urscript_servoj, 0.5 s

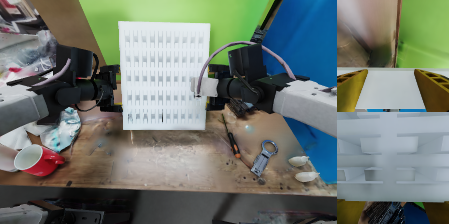R joints 23 98 70 -16 -5 -75, 428 -108 162, 62 38 -69, 74 3 68, 93. L joints -13 85 59 -18 9 -103, 399 192 171, 66 -31 -69, 73 6 68, 93. Camera 57 2 565, 54 5 -84, 6 -100 -1
servoj([0.4022, 1.7034, 1.2176, -0.2847, -0.0937, -1.3052]) # right
rq_move(3) # right
servoj([-0.2197, 1.4834, 1.0229, -0.3113, 0.1658, -1.7969]) # left
rq_move(4) # left

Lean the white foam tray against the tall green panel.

servoj([0.3856, 1.8217, 1.1834, 0.1967, -0.0847, -1.4290]) # right
rq_move(1) # right
servoj([-0.1962, 1.6625, 0.9881, 0.2319, 0.1740, -1.6914]) # left
rq_move(1) # left
